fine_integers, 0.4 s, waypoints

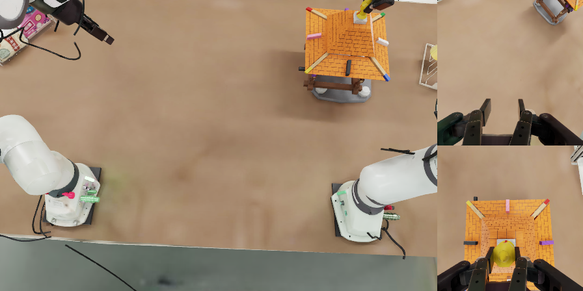R 533 -447 420, 2 26 -97, 100 -4 1, 34. L 366 355 407, 9 -47 -88, -69 -67 29, 45. Camera -262 -6 1205, 35 0 -94, 5 -100 2
53275,-44691,41952,-21336,-20449,-2887,3407,36629,35509,40670,25137,-9720,3650,4520

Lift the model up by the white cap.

54054,-47853,41713,-21417,-20324,-2744,2,36599,35493,40660,25138,-9729,3653,4532
